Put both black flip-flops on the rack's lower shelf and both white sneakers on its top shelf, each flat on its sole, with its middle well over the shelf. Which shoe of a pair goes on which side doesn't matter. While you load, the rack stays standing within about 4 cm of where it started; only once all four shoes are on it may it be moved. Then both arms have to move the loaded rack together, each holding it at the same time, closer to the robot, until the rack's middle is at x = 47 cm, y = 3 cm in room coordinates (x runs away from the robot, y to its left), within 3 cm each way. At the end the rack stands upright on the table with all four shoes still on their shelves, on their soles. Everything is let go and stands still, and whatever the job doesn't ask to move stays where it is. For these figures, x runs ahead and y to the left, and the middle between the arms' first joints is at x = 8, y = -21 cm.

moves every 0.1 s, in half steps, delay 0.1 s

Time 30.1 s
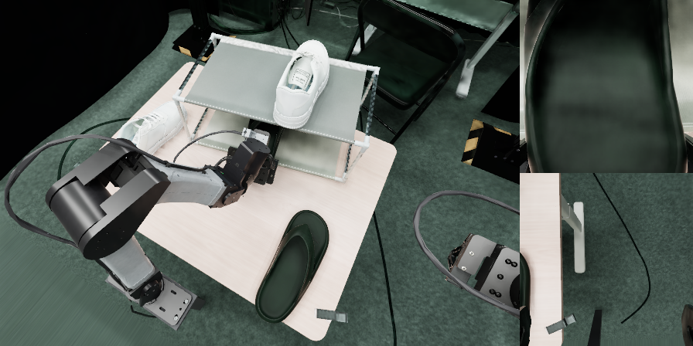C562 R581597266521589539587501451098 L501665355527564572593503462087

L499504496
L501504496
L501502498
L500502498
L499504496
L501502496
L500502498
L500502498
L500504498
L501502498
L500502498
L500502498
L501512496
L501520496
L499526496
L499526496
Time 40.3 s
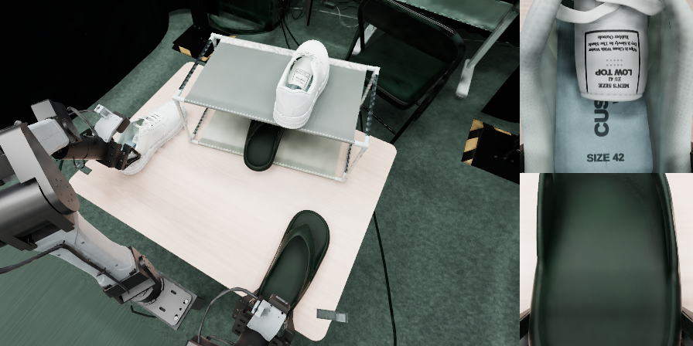C562 R507669260541557571587500451085 L410663359531583546585498447078

R500492498 L498484500
R500484498 L498472500
R500468498 L498446500
R500452498 L496424501
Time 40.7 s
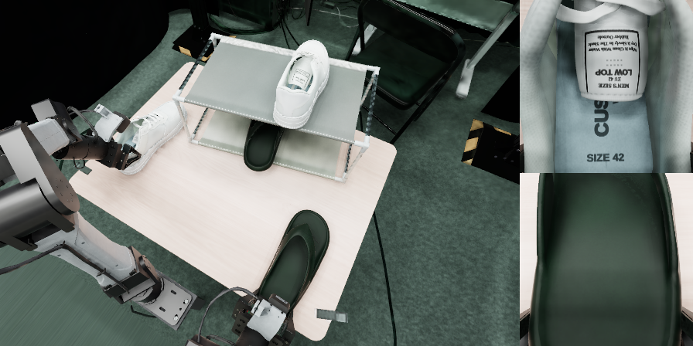C562 R507668260540558571587500451085 L410662358529585544585498448078

R500444500 L497410503
R498444500 L499404511508502498490
R502460500 L502416516514504497490
R504474499 L503432520516504498490
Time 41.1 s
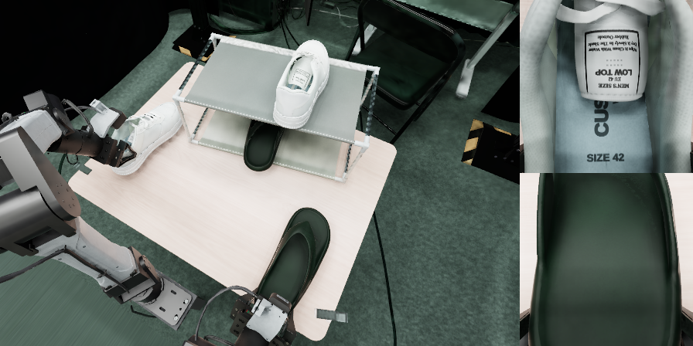C562 R507662260540558571587501451085 L410656356528587540586496449078

R504482499 L503444520518504498490
R500484500 L503450522518504498490
R498484500 L502450524518504498490
R499484502 L502448526520504497490
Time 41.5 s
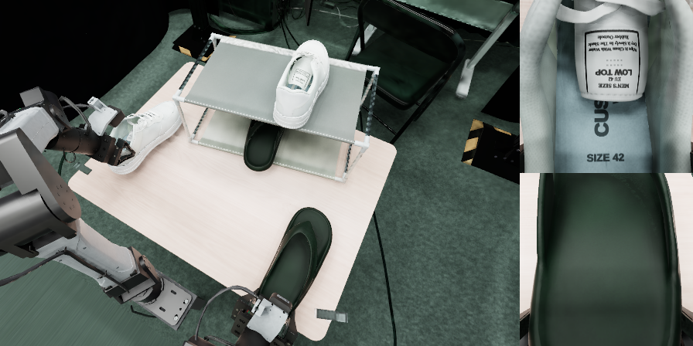C562 R508662260541558570587499451085 L410655356528587540586496449078

R497486503 L502452526518506498490
R497490503 L504460524518506498490
R498494500 L508476517511506495490
L508492506507504494490
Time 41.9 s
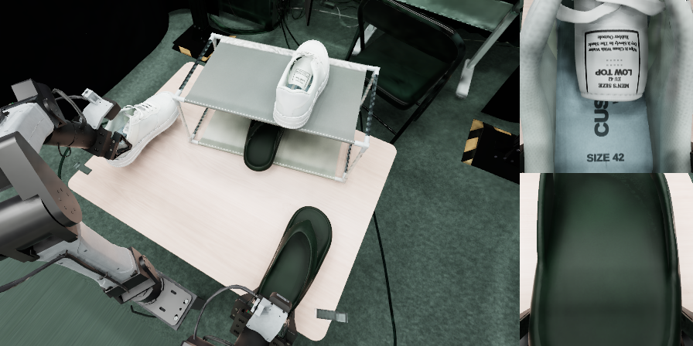C562 R507660260540558571587499451085 L410649359528585545586499448078

L505500503
hold
hold
L498504500
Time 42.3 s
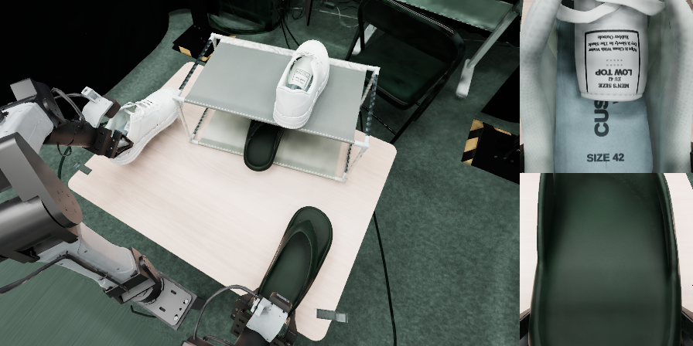C562 R507660260541558570587499451085 L411648359530583546585499447078

L498504500
L498504500
L498504500
L498504500
L498504500
L500504498
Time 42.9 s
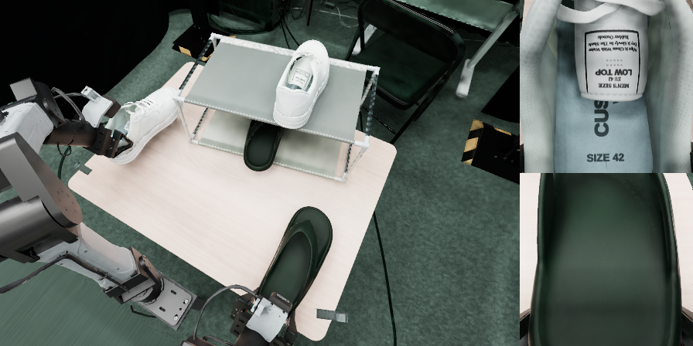C562 R507660260541558570587499450085 L410648359530583547585499447078

L500504498
L500504498
L500506498
L500504498
L500504498
R506498523504498499490 L511478501498492500490
R511496545504496499490 L522450505498484500490
R511496545505496497490 L522446505498482500490
R513498552504490493490 L526422506499478502490
R511500559504486491490 L522408507501472504490
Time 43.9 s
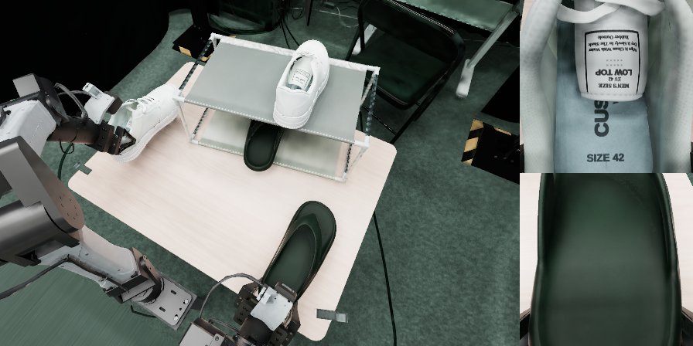C562 R509660267541558570586501449085 L415642361529583548588497452078

R514498571504486493490 L522402507500468506490
R506494556507488494490 L513424503500472506490
R498494560507484494490 L515426502497470505490
R498494566505484495490 L517426502497468505490
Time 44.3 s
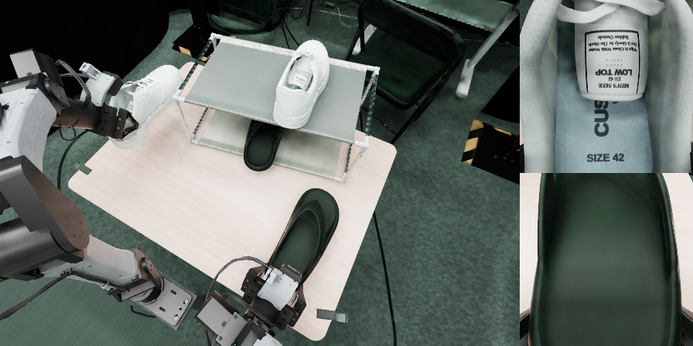C562 R512660274540557572587500451085 L419632362525582551591497459078

R507494577505486497490 L523414502498464507490
R500496560504486499490 L515424502502472508490
R492502558502482501490 L515420502504470507490
R491504564501482504490 L517420504504468509490
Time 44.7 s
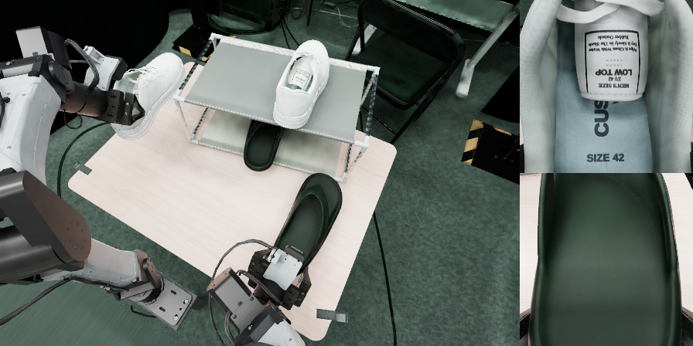C562 R516658284540555573588497453085 L426622364521583552595495469078

R492504576501482504490 L526414506502466510490
R491506562501486504490 L517428504505472511490
R482502568503482505490 L522432505506474509490
R481494579506482509490 L528440503505474511490
